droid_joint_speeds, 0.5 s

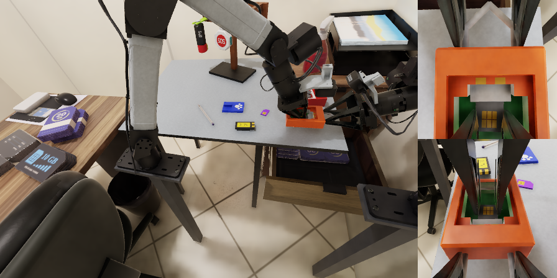R joints 0 101 37 -30 -66 -93, 223 -157 56, -3 91 -41, 100 2 -1, 40. L joints -55 113 73 -24 16 31, 222 -86 53, 2 -50 -86, -100 -1 -1, 20. Camera -241 4 438, 62 29 -73, 28 -95 -14

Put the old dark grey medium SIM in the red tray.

[0.00, 0.00, 0.00, 0.00, -0.01, 0.00, 1.00, 0.01, 0.01, -0.04, 0.00, 0.01, 0.01, 0.86]
